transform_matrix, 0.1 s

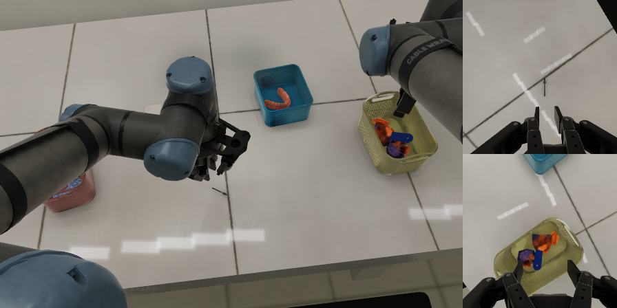R 589 -352 149, 0 0 -100, 93 -38 0, 73. L 445 85 84, 0 0 -100, -88 47 0, 28. Camera 8 -11 855, 53 5 -85, 3 -100 -4
right matrix: 0.377 0.926 -0.002 0.589 0.926 -0.377 0.004 -0.352 0.003 -0.003 -1.000 0.149; gripper: 0.073
left matrix: -0.469 -0.883 0.001 0.445 -0.883 0.469 -0.005 0.085 0.004 -0.003 -1.000 0.084; gripper: 0.028

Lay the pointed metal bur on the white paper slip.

right gripper: 0.074
left matrix: -0.470 -0.883 -0.001 0.436 -0.883 0.470 -0.005 0.068 0.005 -0.001 -1.000 0.044; gripper: 0.048
